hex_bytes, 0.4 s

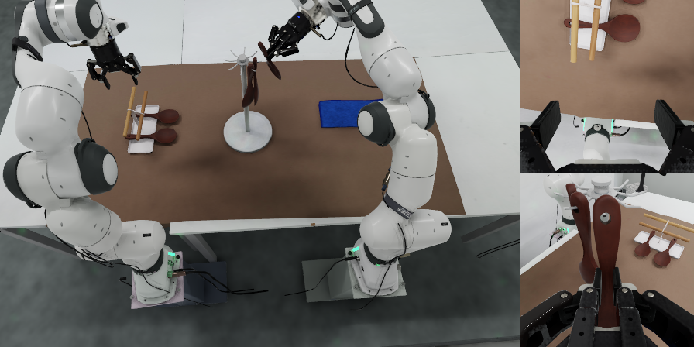R 11 790 820, -75 39 -53, -58 -1 81, 15. L -473 811 713, 3 98 -20, 98 1 18, 88. Camera 1156, -2 90 43, 100 2 0

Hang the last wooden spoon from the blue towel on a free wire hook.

809801857800800800FEB800800800800800800000
